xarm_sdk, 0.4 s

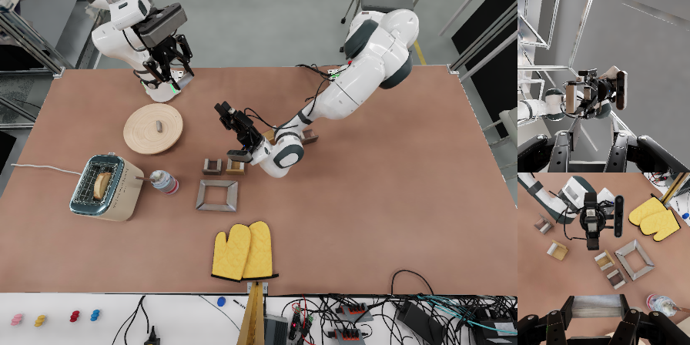R 353 -203 456, 22 27 -93, 84 -54 4, 62. L 410 -95 407, -34 -58 74, 38 64 67, 43. Camera 828 28 931, -35 -1 -94, 0 100 -1
right.set_servo_cartesian([353.2, -203.4, 455.9, 177.3, -20.6, 58.4])
right.set_gripper_position(589)
left.set_servo_cartesian([409.9, -94.8, 406.6, 41.9, 0.1, -30.5])
left.set_gripper_position(413)

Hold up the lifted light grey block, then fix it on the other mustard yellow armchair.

right.set_servo_cartesian([380.5, -138.0, 461.5, 179.9, -23.6, 59.3])
right.set_gripper_position(208)
left.set_servo_cartesian([409.9, -94.6, 406.5, 41.9, 0.1, -30.6])
left.set_gripper_position(421)
